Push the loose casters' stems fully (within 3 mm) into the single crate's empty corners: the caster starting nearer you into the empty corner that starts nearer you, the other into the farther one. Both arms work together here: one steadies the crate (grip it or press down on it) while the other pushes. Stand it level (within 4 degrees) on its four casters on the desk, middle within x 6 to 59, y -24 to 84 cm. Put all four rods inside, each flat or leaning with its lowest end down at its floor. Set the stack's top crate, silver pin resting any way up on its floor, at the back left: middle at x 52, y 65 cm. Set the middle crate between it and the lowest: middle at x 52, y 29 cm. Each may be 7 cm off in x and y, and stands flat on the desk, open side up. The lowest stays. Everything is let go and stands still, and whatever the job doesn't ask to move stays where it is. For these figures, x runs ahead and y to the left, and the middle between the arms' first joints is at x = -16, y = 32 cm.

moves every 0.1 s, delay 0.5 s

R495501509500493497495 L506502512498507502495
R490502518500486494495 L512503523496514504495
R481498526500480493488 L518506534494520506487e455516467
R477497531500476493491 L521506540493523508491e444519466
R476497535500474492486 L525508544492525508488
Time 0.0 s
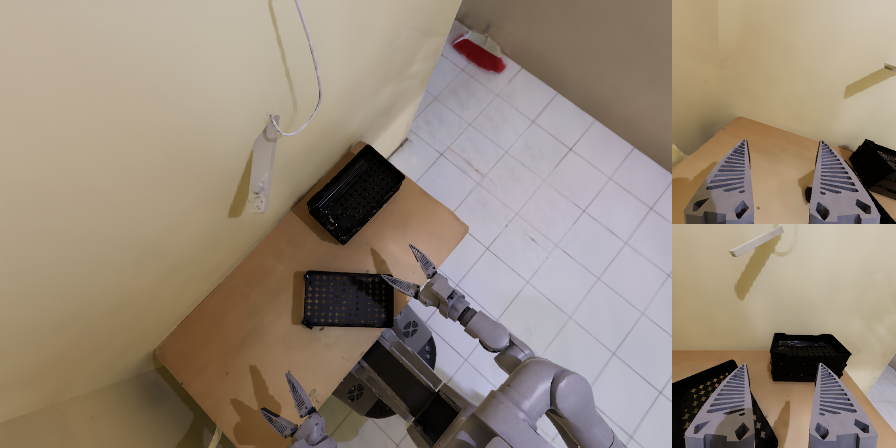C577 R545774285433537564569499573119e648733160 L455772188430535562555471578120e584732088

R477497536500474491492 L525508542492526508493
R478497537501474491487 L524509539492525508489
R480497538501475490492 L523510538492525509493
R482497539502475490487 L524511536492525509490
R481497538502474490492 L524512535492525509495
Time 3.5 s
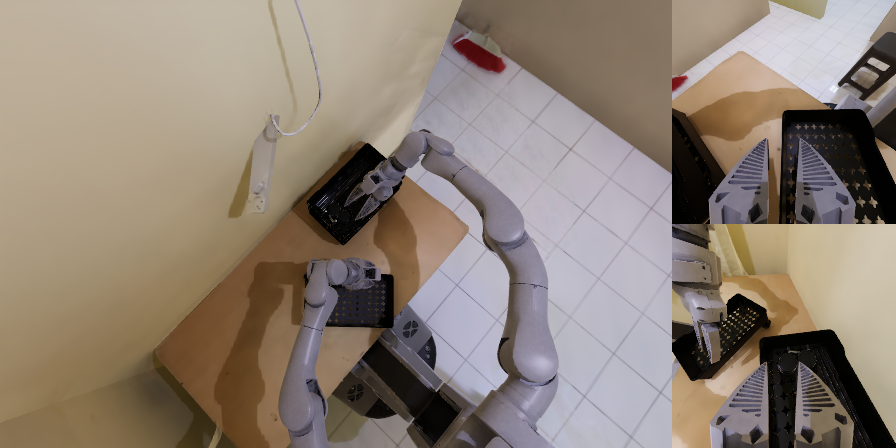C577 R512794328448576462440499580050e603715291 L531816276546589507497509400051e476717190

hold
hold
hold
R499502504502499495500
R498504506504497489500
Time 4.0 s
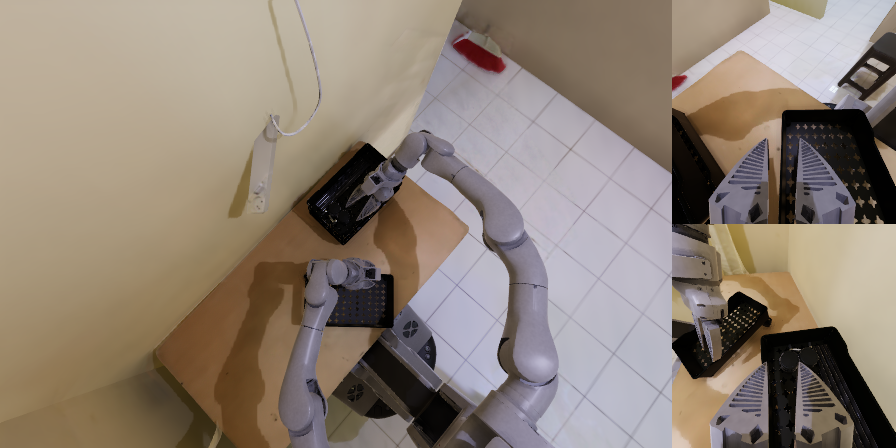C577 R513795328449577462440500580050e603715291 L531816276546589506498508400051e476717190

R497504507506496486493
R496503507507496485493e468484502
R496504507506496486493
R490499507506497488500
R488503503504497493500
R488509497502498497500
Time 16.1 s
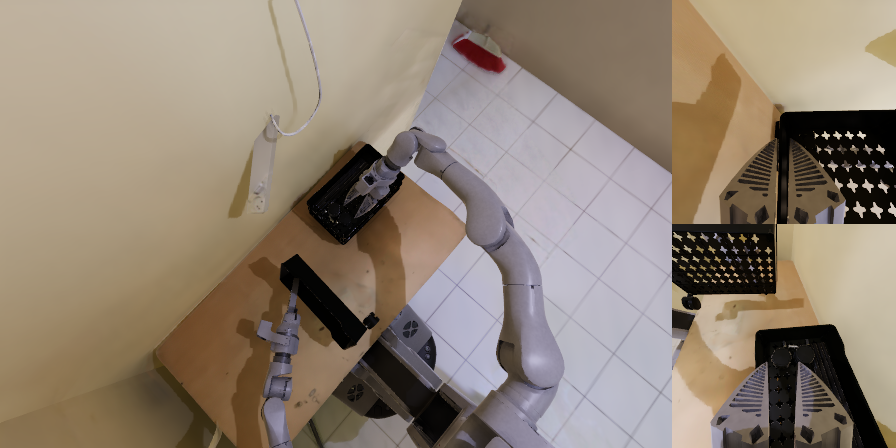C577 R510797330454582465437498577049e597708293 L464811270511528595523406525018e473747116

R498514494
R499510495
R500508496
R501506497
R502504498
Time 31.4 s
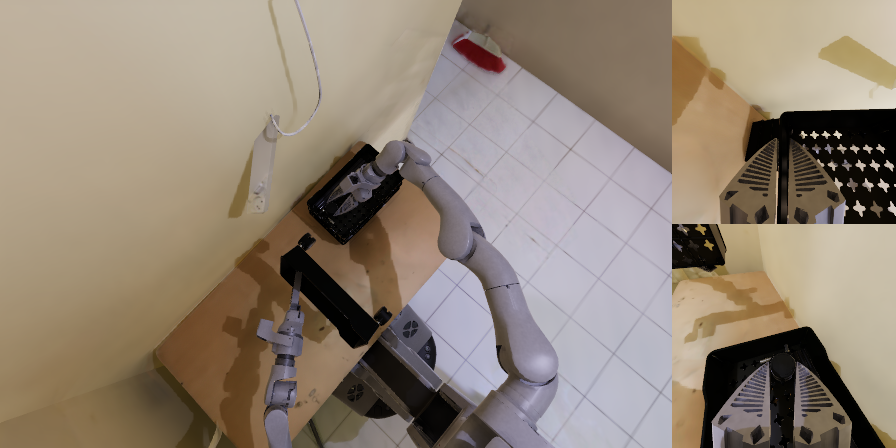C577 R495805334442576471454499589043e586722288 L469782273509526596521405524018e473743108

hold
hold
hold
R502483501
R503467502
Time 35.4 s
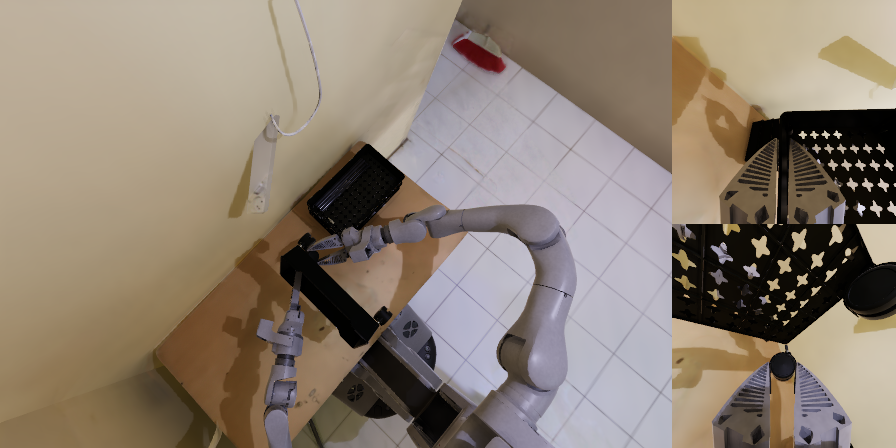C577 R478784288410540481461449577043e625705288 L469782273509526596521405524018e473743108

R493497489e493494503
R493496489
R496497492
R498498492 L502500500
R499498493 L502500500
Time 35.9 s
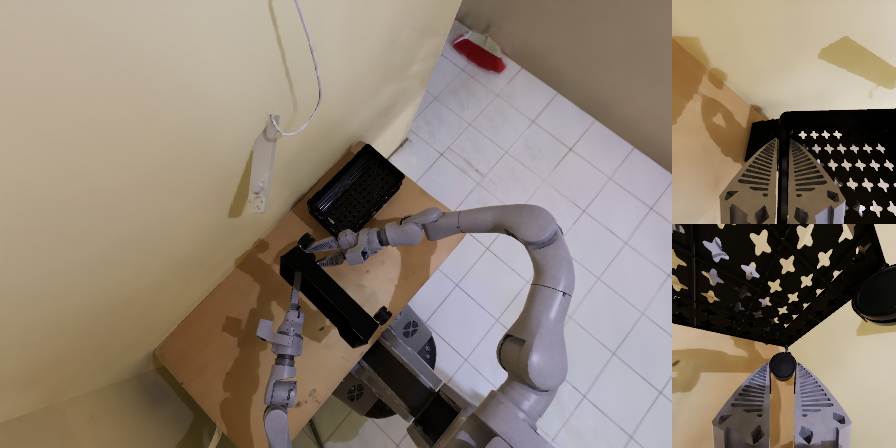C577 R475784286410540482462449577043e623704289 L469782273509526596521405524018e473743108

R499498493 L503500500
R499498493 L503500500
R499498493 L503500500
R499498493 L503500500
R499498493 L503500500
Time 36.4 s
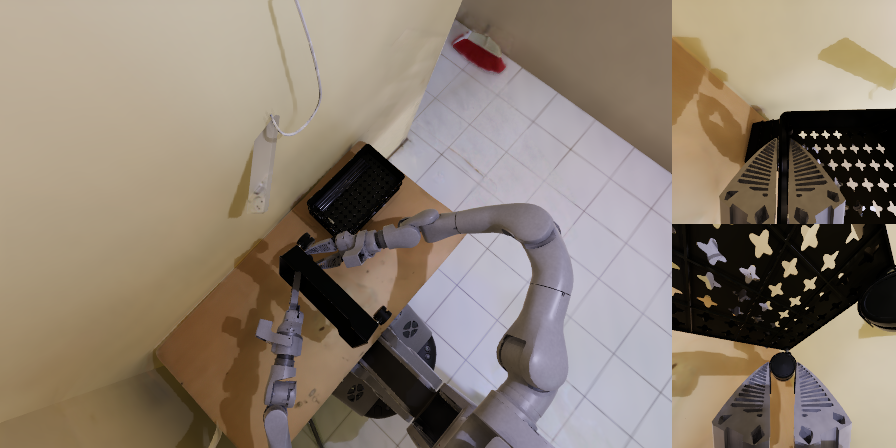C577 R474784285410540482462449577043e621703290 L468782273509526596521405524018e473743108

R499498493 L503500500
R500498493 L503500500
R500498494 L502500500
R500499495
R500499496
R500499496
R500499496
R500499496
R500499496
R500499496
R500499496
R500499496
R500499496
R503500498499499500516
R505501501499499500516
R518495504500500500515
R530492511
R536486517500502498500 L499501499501505505490
R537484524499502497500 L497501499501510510490
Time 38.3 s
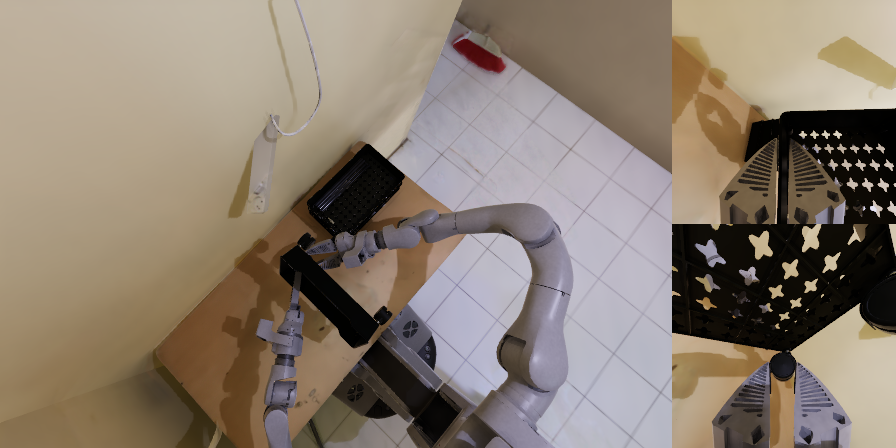C577 R474783284410540481462449577044e622703289 L469782273509526596521405524018e473743108

R534488538498504492500 L495501499501516517490
R531492548496506488500 L494499499501519520490
R528493555495507486500 L494497498501520522490
R527496556495507485500 L496495499502520522490
R526496557495507485500e488480510 L500496499502520522490
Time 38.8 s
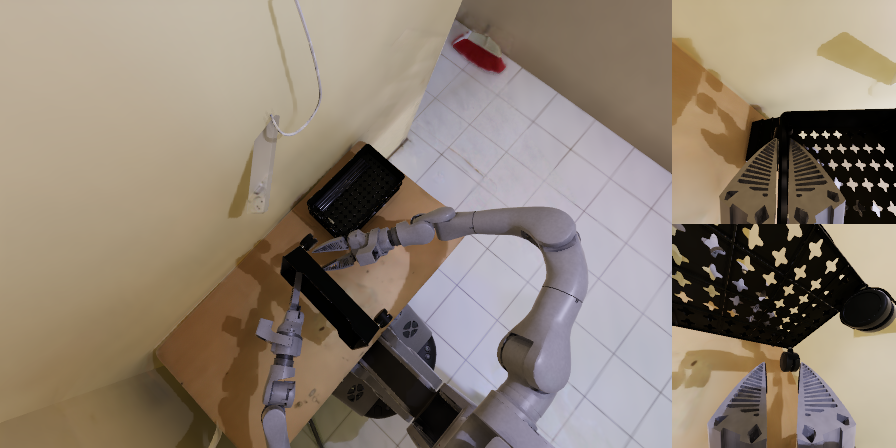C577 R485779285411541479459452577058e632702285 L469783272512526596526406522018e472741109

R526498555494507484500e481476514 L502496499501520522490
R524494557495506484500 L506496498502520521490
R525497554495506484500 L507497497502520521490
R528502552494506483500 L511500495502521522490
R528504550494506483500 L513500494502521522490
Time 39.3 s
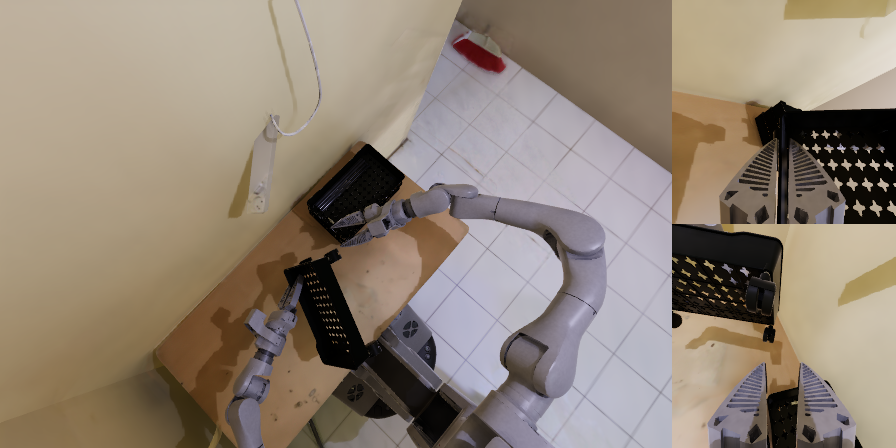C577 R501778306421559480456469584058e637700282 L469785270534533588562422506018e462732119

R524505542495505485500 L515500494503521521490
R520506533496504488500 L516502493503520521490e495490510
R511506518498503493500 L518505490503520522490e497492507
R505506507499502497500 L523509487502521522490
R502504501 L522512484502522521490
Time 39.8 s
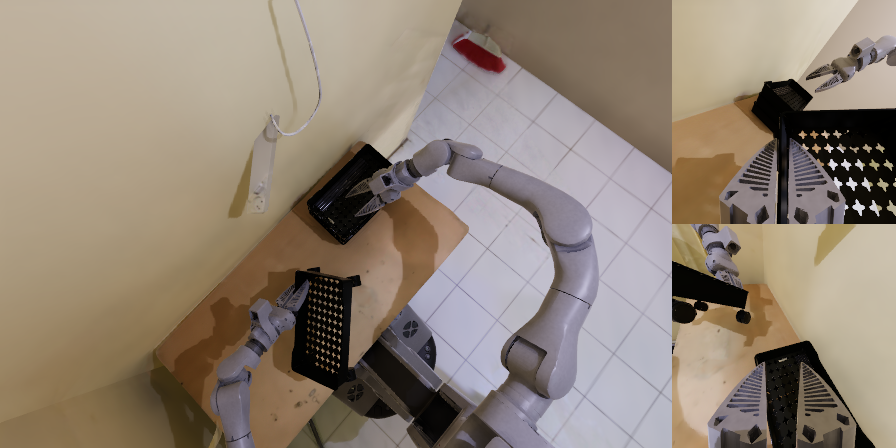C577 R513775331438576480458490590058e625690289 L474789266548549572584450478018e456723128

R502503502 L520513483503522521490
R502502501 L519523482503520520490
R502502501 L519531482502518519490
R501502501 L512538488501511512490
R501502501 L506539497501505504490
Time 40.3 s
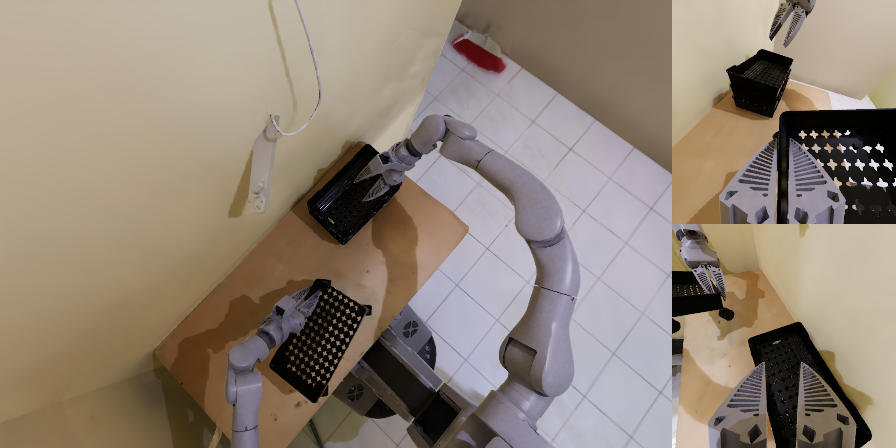C577 R518776341447582478461499592058e614689292 L483795260550567555582483446018e453718133

L502535500e507521503
L502527500e506518501
L504521499
L503518500
L501511501
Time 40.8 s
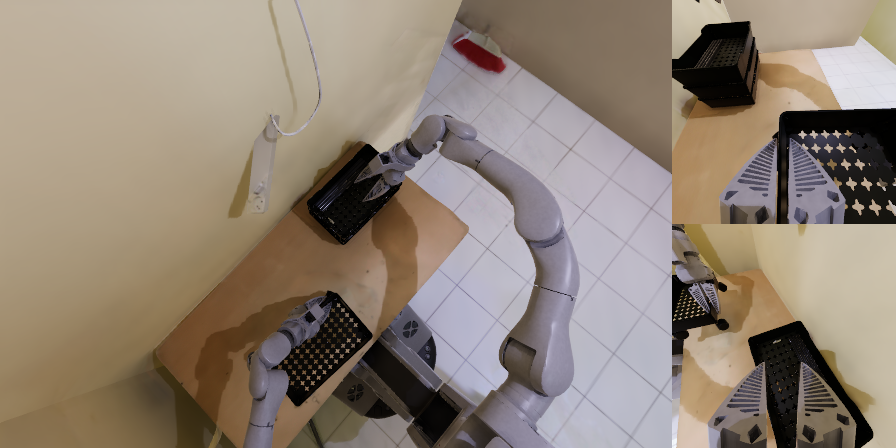C577 R519776341447582478462500592058e614689292 L491810252543579543566506425018e453718134

L501506501
L500503501
hold
hold
hold
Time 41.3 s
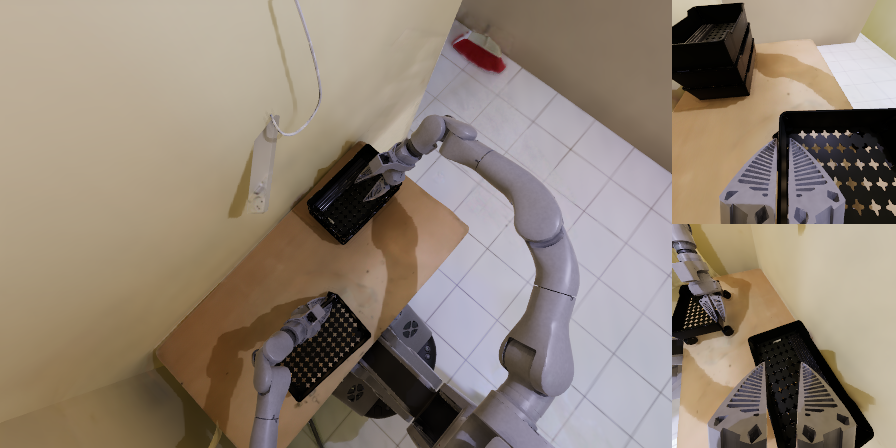C577 R519776341447582478462500592058e613689292 L491821252543579543566506425018e455724136

hold
hold
hold
L500500501501500501524
L500500500500500500524
L501499499500500500521
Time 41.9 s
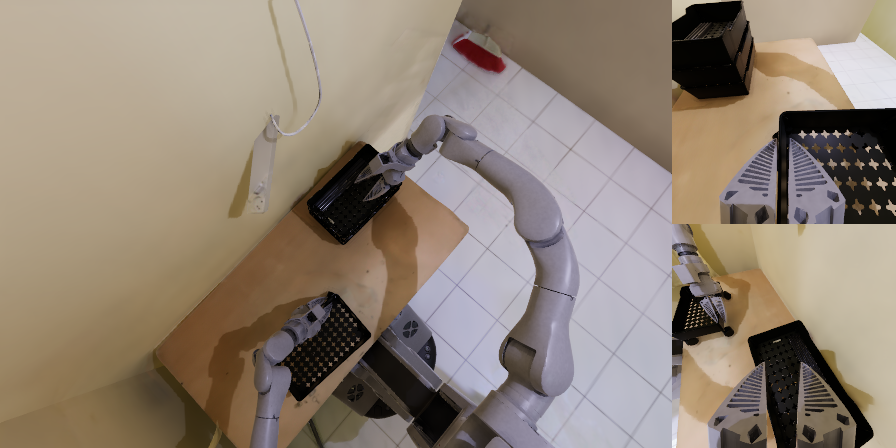C577 R519776342447582478462500592058e613689292 L491823252543579543565506425018e456725136

hold
hold
hold
hold
L494486495
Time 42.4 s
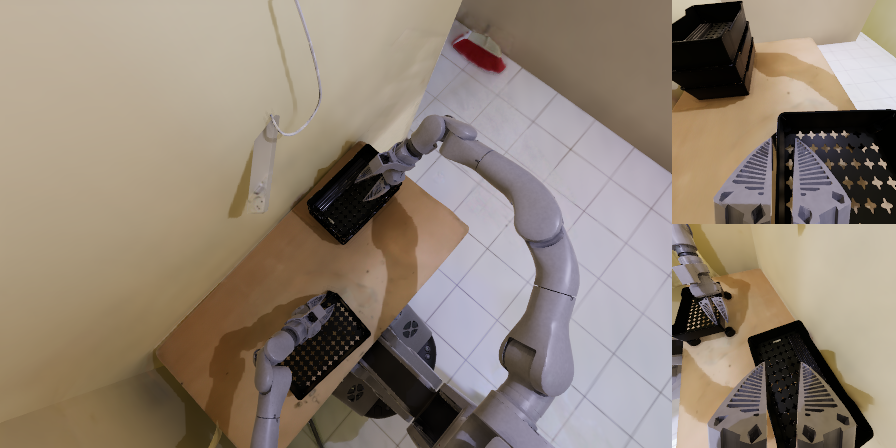C577 R519776342447582478462500592058e613689292 L491823252543579544565506424038e456725136

L489472489
L484461490498498501500
L483458493497496502500
L488462513493489504500
L494478517493489504500
L501476530490486505500
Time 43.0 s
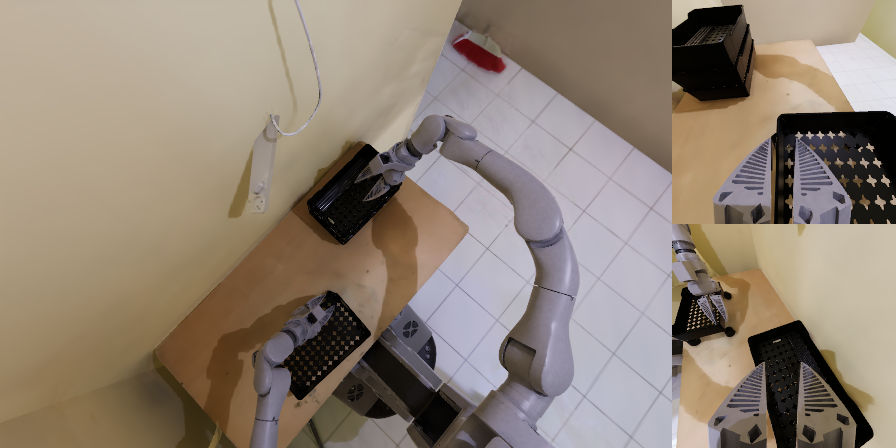C577 R519776342447582478462500592058e613689292 L491819251543579544565506424039e455723135

L502473541486479507500
L505466553483475508500
L508466556485473507500e522413604
L498462561486467510500e540403605
L494460564490460511500e546422593
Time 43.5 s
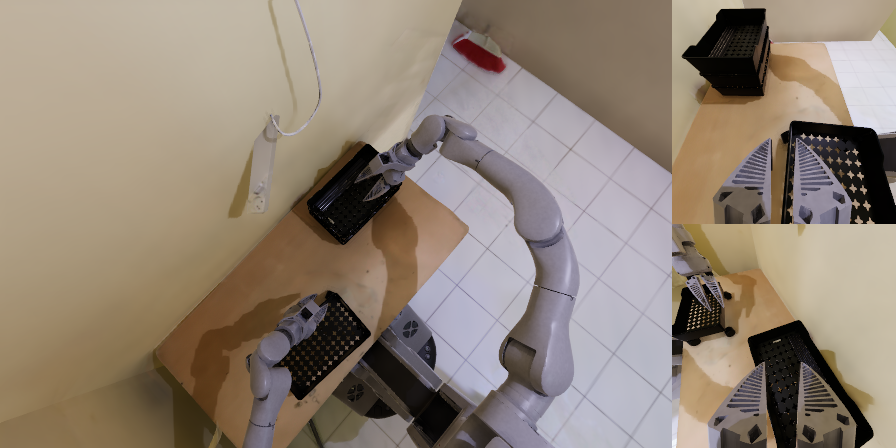C577 R519776342447582478462500592058e613689292 L485804253533585541575502434039e453715139

L495459566493455511500e551434584
L497462563498450510500e545449566
L497463563504446509500e538463552
Re498495500 L494467559507442508500e532473541
Re497494500 L490474550509439507500e534463538
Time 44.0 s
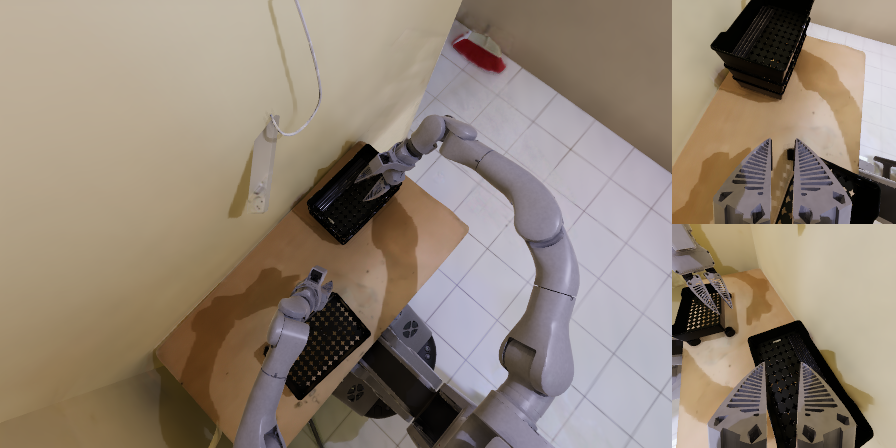C577 R519776342447582478462500592058e614689292 L489797271519592533592496460039e456702168

R497495501 L488483539510439506500e542453539
R498497501 L487488532512443505500e554450542
L488498532514448505500e565462546
L490505536516453506500e578480549
L494512537517461506500e579501545
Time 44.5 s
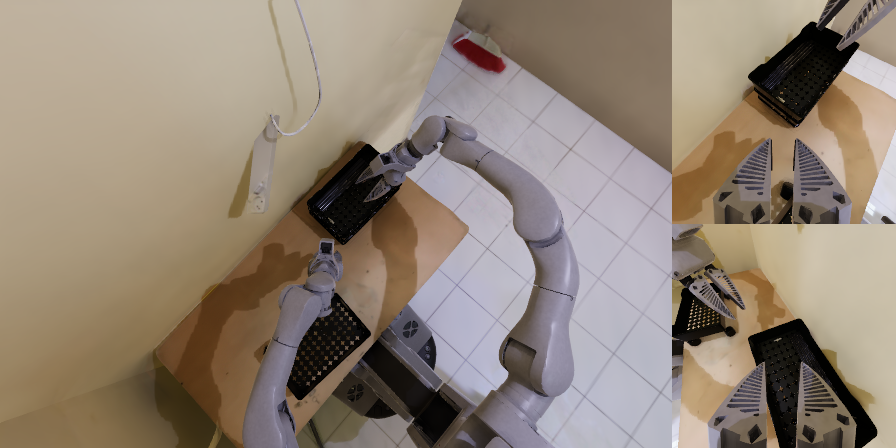C577 R519777341447582478462501593058e613689292 L493789293501590544600500498039e466691184

L500514537516470506500e575519538
L507507524510485504500e547517521
L511503509504497501500
L502500501
hold
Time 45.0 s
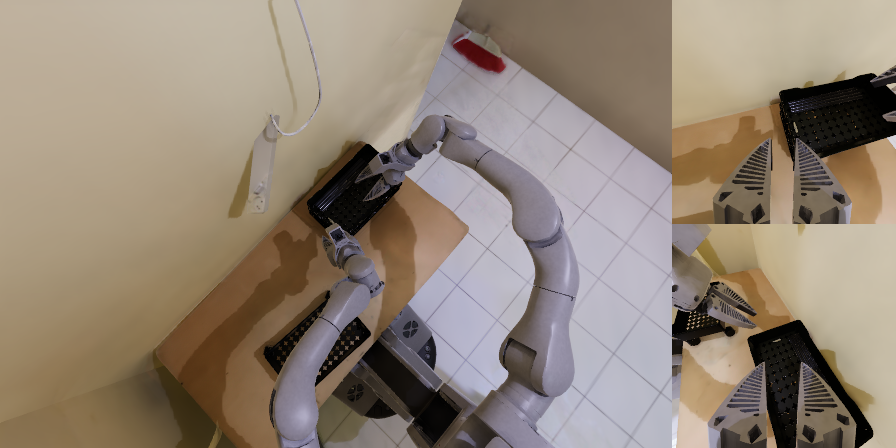C577 R519777342447582478462500592058e613688292 L493790308468582547582499557039e483681199

L499499501
L498499502
hold
hold
hold
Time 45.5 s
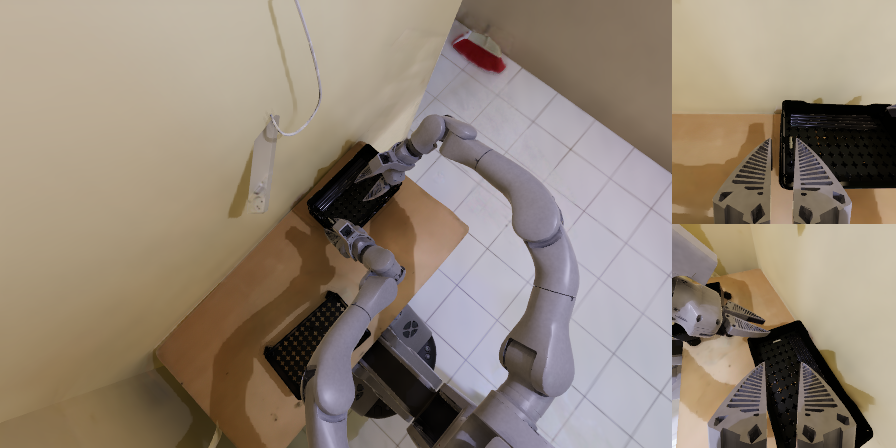C577 R519776342447582478462500592058e613688292 L495793315455575549570495572039e500685207

hold
L493510507500500500496
L485519514
L487522513499500499495
L491520511
L494517509
L496516507
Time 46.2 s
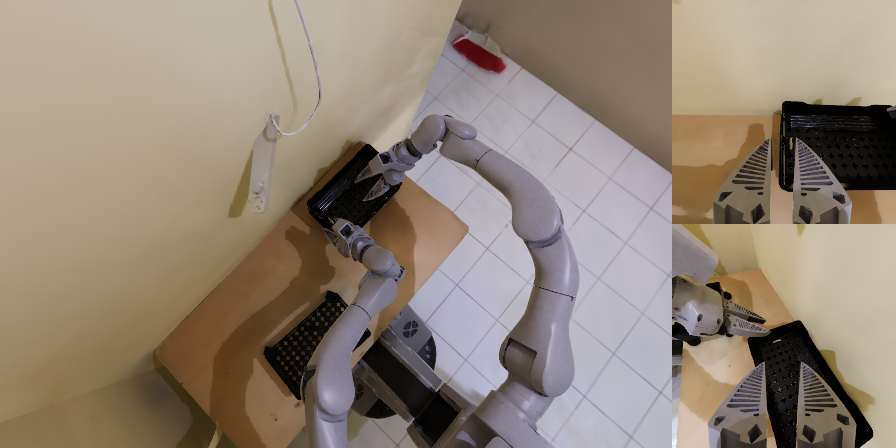C577 R519776342447582478462500592058e613688292 L493793316455574549570495572039e500686207

L497514506499501500493
L497513505499501500493
L499509503
L501507502
L502504501499500500475
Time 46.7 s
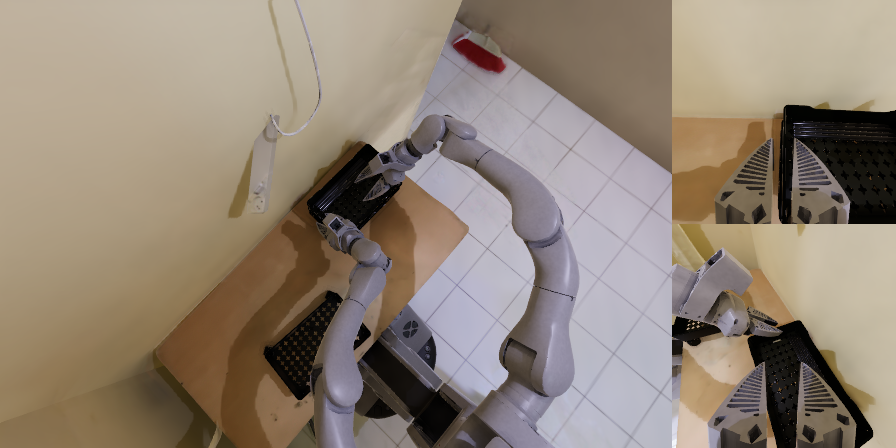C577 R519776342447582478462500592058e613688292 L486801323455575549569494572033e505693209

L503502499499500500475
L503502498500501500492e497500500
L502502498499501500494
L501502498499500500494
L502502498499500499494
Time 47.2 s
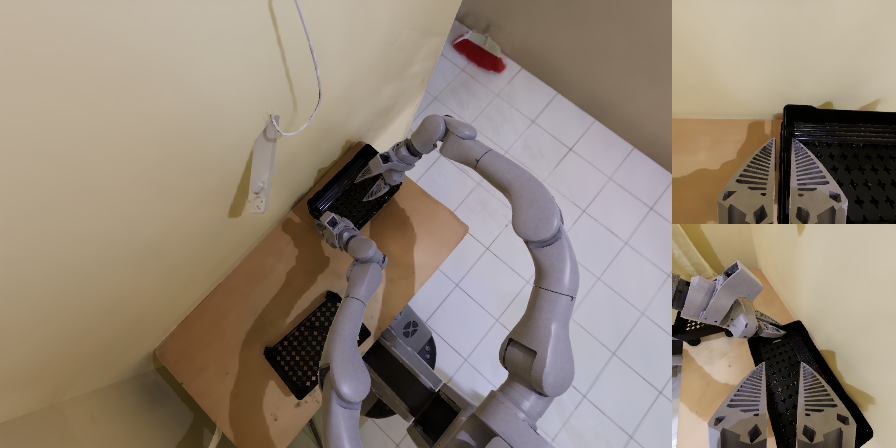C577 R519776342447582478462500592058e613688292 L484805325455575549569494572017e509698210

L502499498502499497494
L501496499505498495494
L499494500506498494494
L498491502507497494495
L497483503506497495495
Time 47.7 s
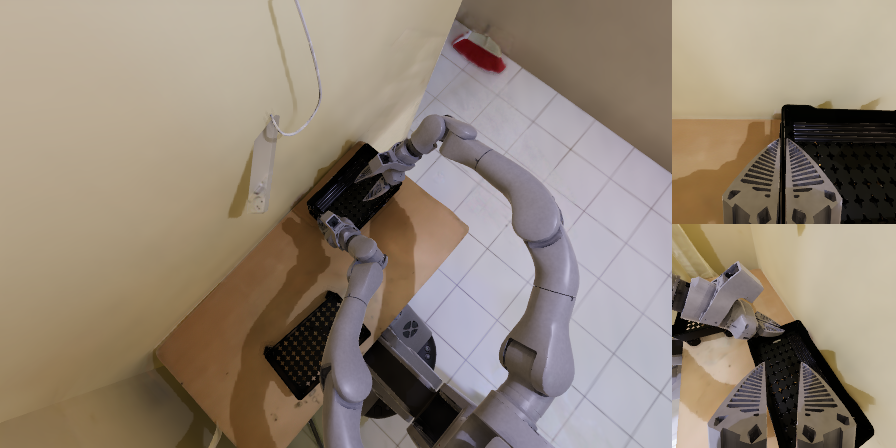C577 R519776342447582478462500592058e613688292 L485805325455574549569495572007e509698210

L497477503505498496495
L495472504504498497495
L494470504504498498495
L496479505503499499495
L497489504
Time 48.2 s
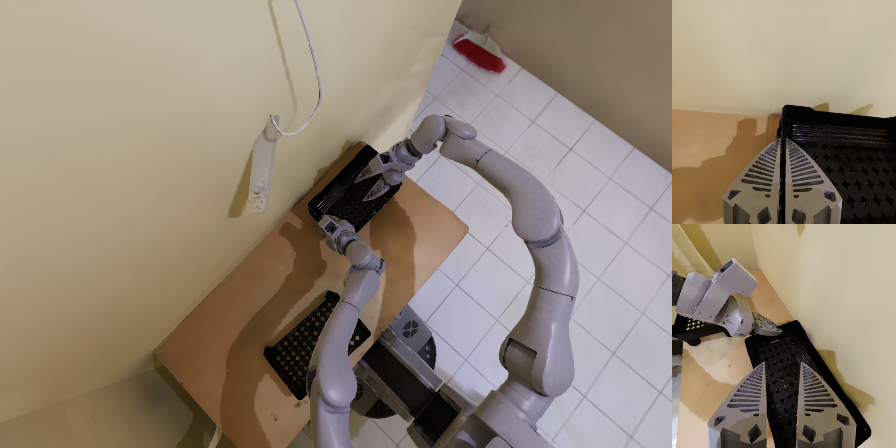C577 R519776342447582478462500592058e613688292 L486804324460575553567484573006e501695208

L498494504
L498494504
L498494504
L499495504
L499496503
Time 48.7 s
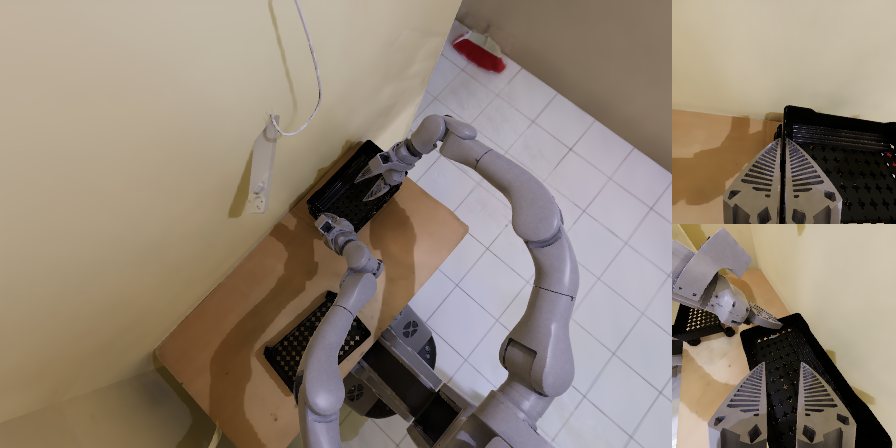C577 R519776342447582478462500592058e613688292 L486795324462574555565479573006e495690206

L499497502
L500498502
hold
hold
hold
hold
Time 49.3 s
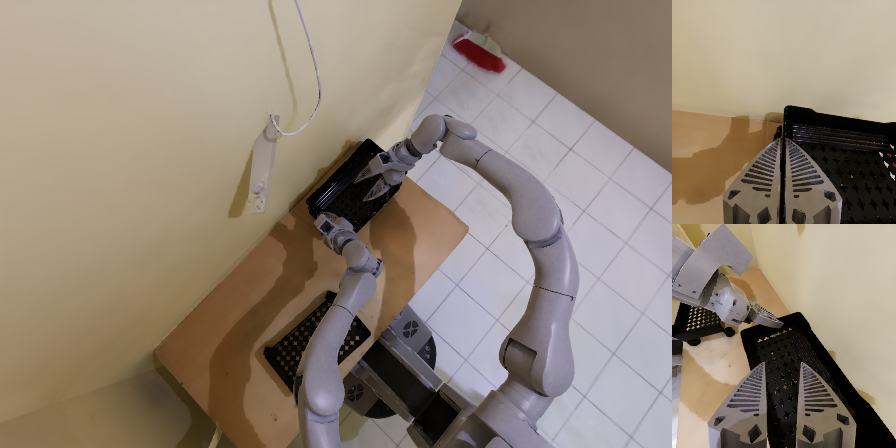C577 R519776342447582478462500592058e613687292 L485794325462574556564478573006e494689205

R490500490500499500506 L488500490500502500495
R479499479500499499506 L476500480500504500495
R470499470500499498511 L459500469499505501495
R466498467501499499509 L453499465499505501495
R464499465501499499512 L451499462499505500495
R465499464500499498509 L452500462499506500495
R464498464500499498513e487497502 L452500461498506500495
R464499464501499498509e485500502 L453500461498506500495
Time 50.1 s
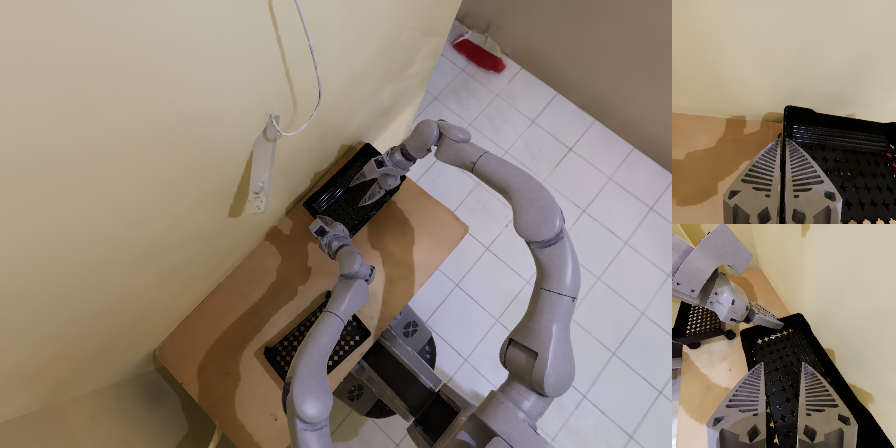C577 R513776337448583478461500592064e612685292 L481794320465574558567477570006e487687201

R470507464500500497512 L454499462499506500495e468494456
R469507463500499497509 L454500461499506500495e471497455
R466504462500499498512 L455503459498506500495
R466504462500499498509 L455503459497506500495
R467505462500499497512 L456500462498506500495
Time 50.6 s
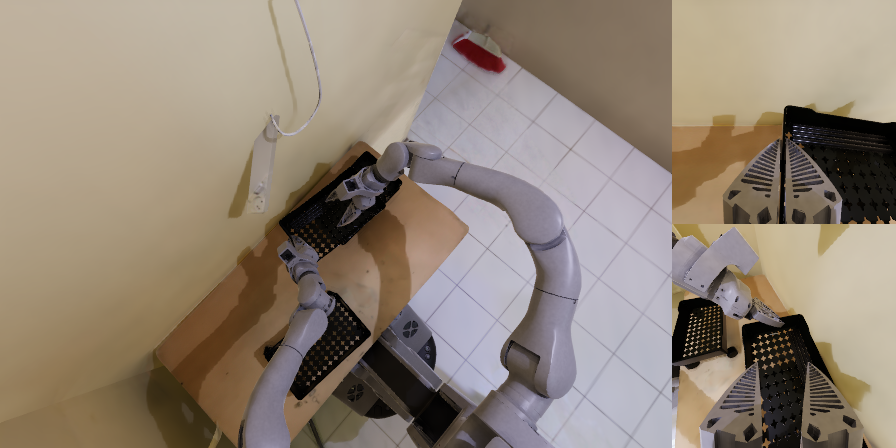C577 R494774320449583479460499592083e607680293 L459795303471574560575479563006e467679185

R467505463500498497509e469506499 L454500462499505500495e486501461
R467507463501498497512e468510498 L456504462499505500495e487506464
R471513466501500497509 L457512460498505499495
R473521468500500497510 L470529468497503499495
R475527473500499498506 L480539478498501500495
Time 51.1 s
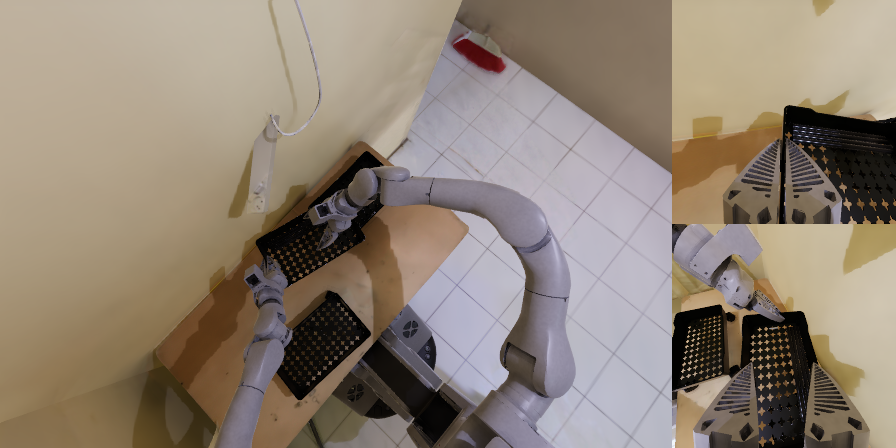C577 R477774303451585480460499592100e595678292 L438795285478575562582480553006e456676166

R482536480500499498505 L495550486e496534502
R486540484 L500553492e497538504
R489543488 L503554492500500499495
R492545490e488535497 L504552492
R494544493e491536496 L504541495
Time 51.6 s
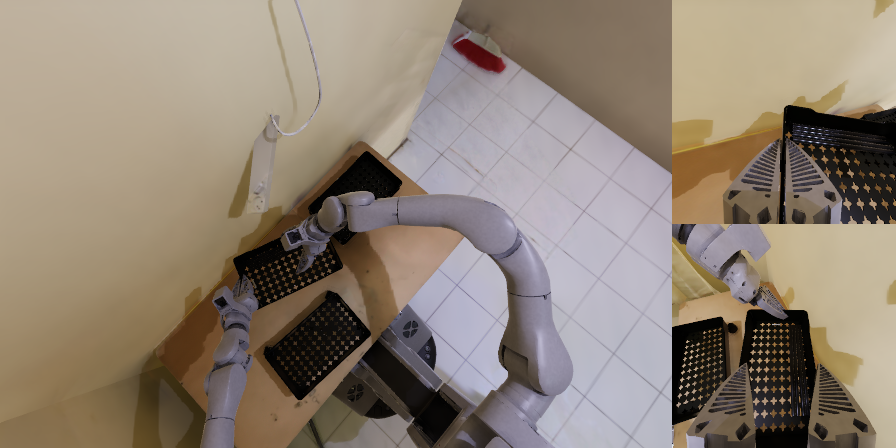C577 R460777287453586480459499591117e580681291 L420800270483576563587481546006e452679154

R499546496 L503536496499500500495
R499540496 L503525497500500502495
R498534496 L503518497500500503495
R500531498 L503514497499500503495
R502529499 L503512498499500503495
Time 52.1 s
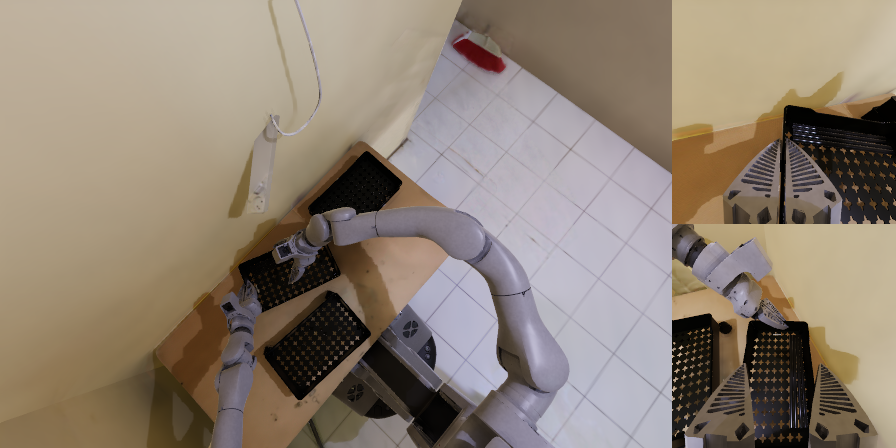C577 R453795282454586480458499591119e571692288 L419822267484575563587481545006e451694157

R503528500 L502509498
R502528500 L502508496
R503519499e500516496 L501506496
R503510498e501510498 L500505496
R504505499 L500504496
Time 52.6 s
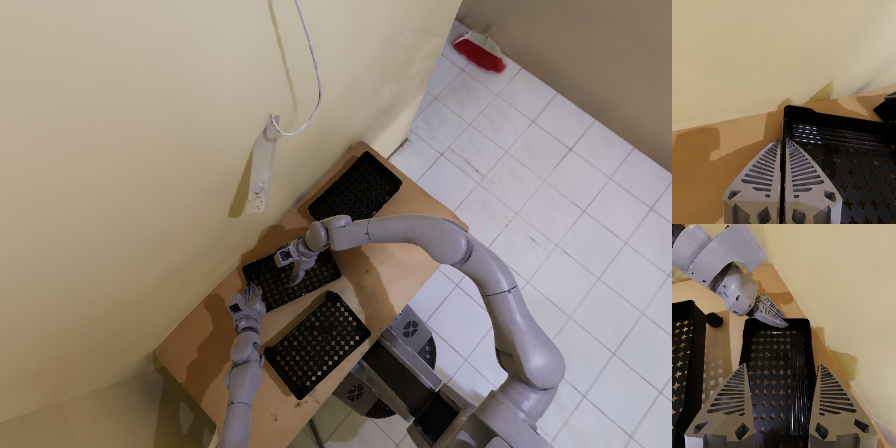C577 R452811280454587479459500591119e568703286 L419831267480575564588485545006e453701160

R504504500 L500504496
R503503500 L500504497
R503503500 L500503497
R502502499 L500502498
R502502499 L500501498
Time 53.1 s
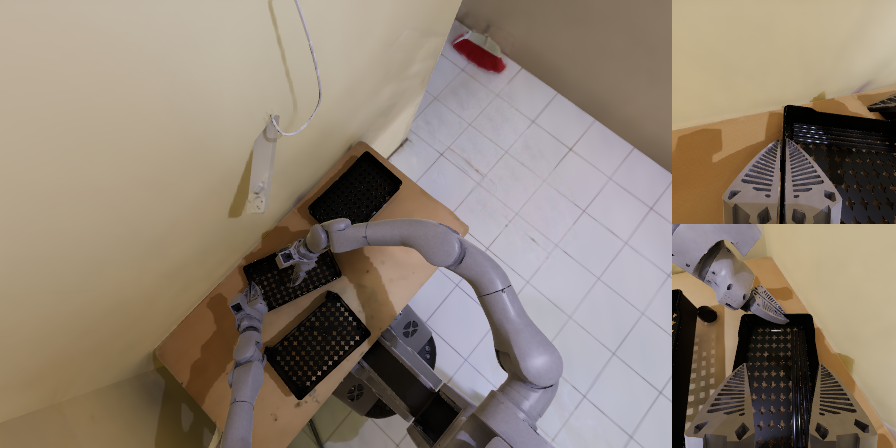C577 R452818280454586480458499591119e567709285 L420832267480574564588485545006e453702161

R501501499
hold
hold
hold
R502512502500499500500
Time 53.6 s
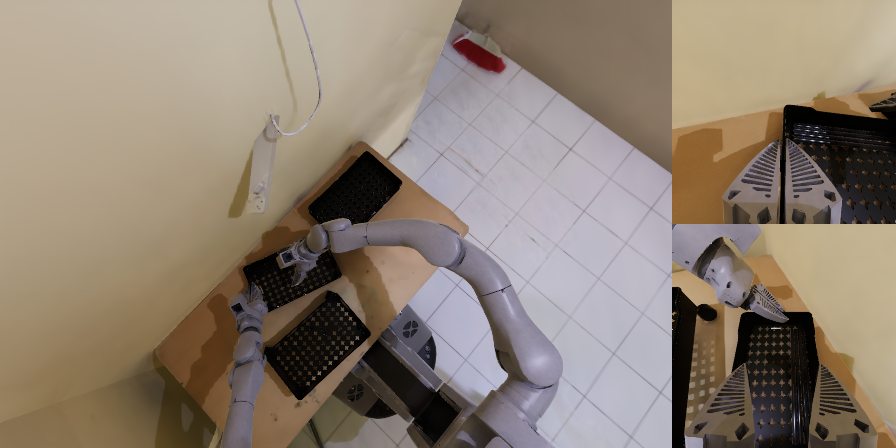C577 R452819280455587480458500591119e568710285 L420833267480575563588486545006e453702161

R504523504499498501500
R503529502
R502530500
R500527501
R499525504
R499520502
R499517500
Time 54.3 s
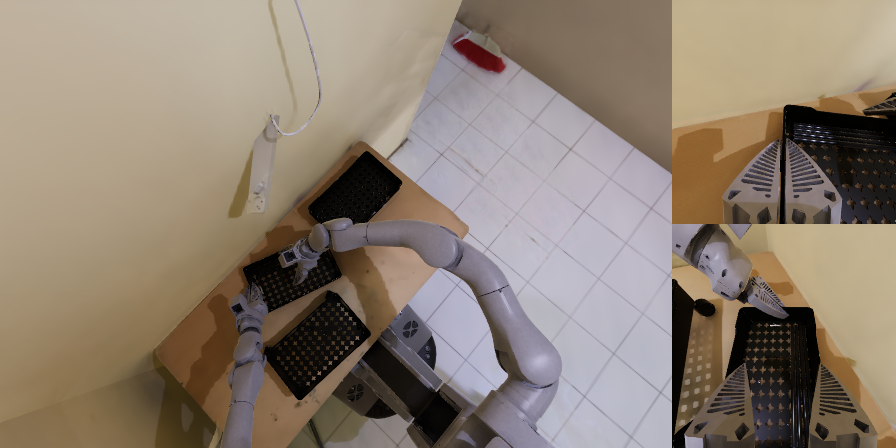C577 R453824282454586479457500590119e567713284 L420833266480575563588486545006e453702161

R500511499
R501507498
R503503493
R506501487
R504493495
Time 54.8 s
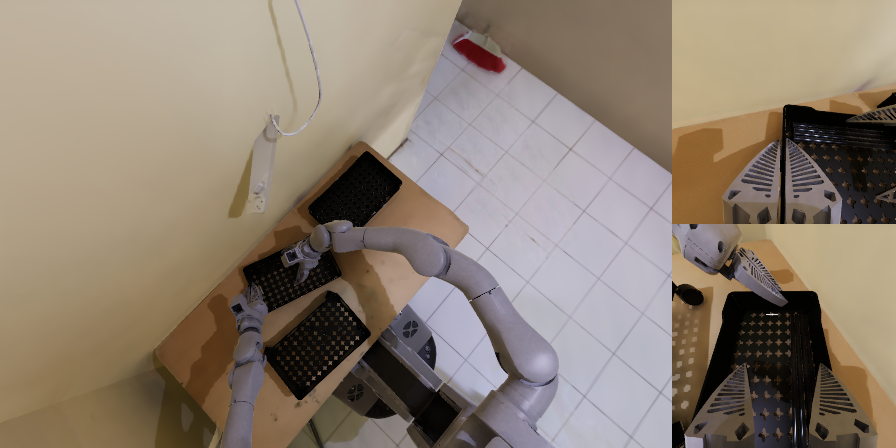C577 R453835283454586478457500590119e565722279 L420833266480575563588486545006e453702161

R498486505
R494491512e497503497
R493498512e494510492
R499510507
R501513500
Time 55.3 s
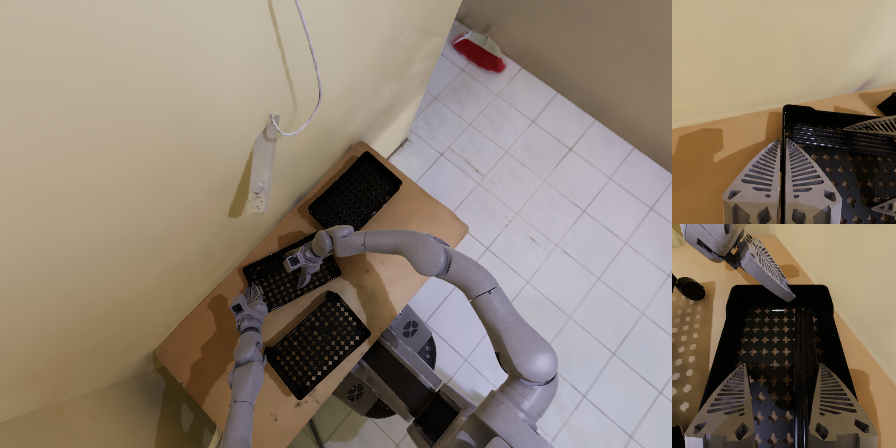C577 R455838279455586478456500590120e566723279 L420833266480575563588486545006e453702161

R499507498500499500479
R499501499500499500479
R498497499500500500467
R500495499500500500479
R500495499500500500467
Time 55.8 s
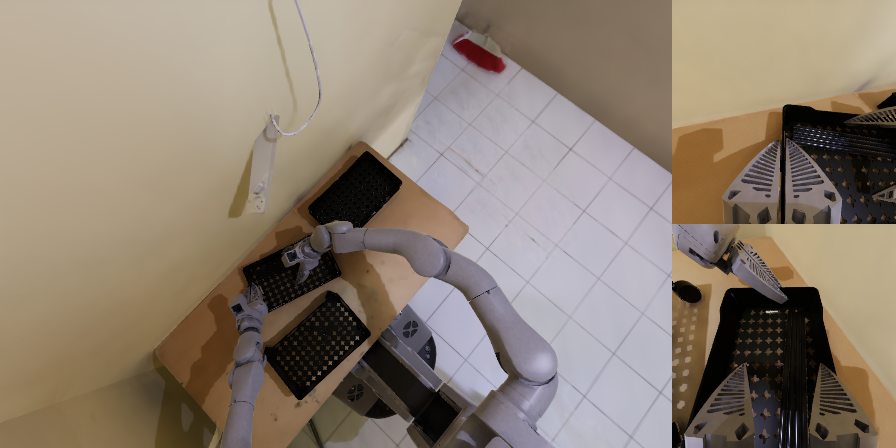C577 R453837283455586478457500590120e565724278 L420833266480575563588486545006e453702161

R500500500500500500481
R500500500500500500491
hold
hold
hold
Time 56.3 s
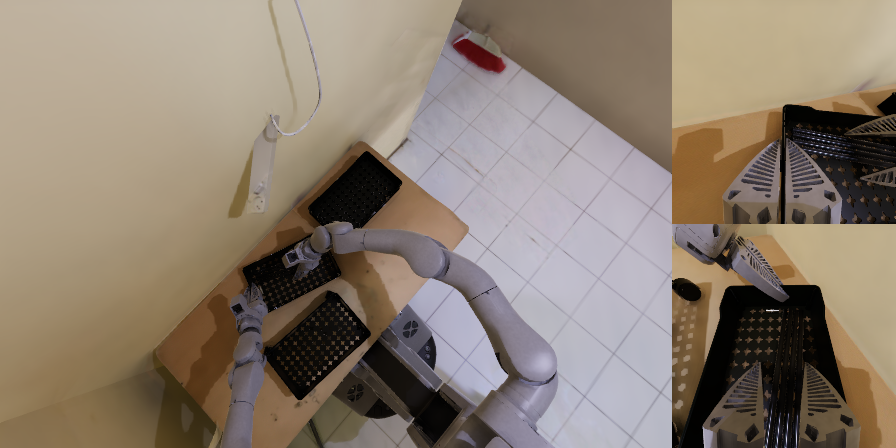C577 R454838282455586478456500590067e565725278 L419833266480575563588486545006e453702161

R498498500500500500491
R497497500500500501491
R498497500500500501487
R498498500500500501494
R498498501500500500492
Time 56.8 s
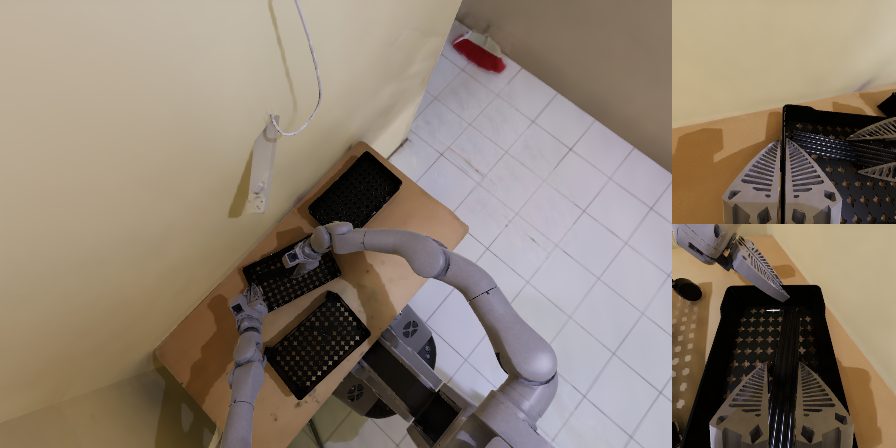C577 R454837282455587478456500590051e565725278 L419833266480575563588486545006e453702161

R498497501501500500493
R498495501501500500494
R499493502500500501494
R504485505500501500504
R506477505
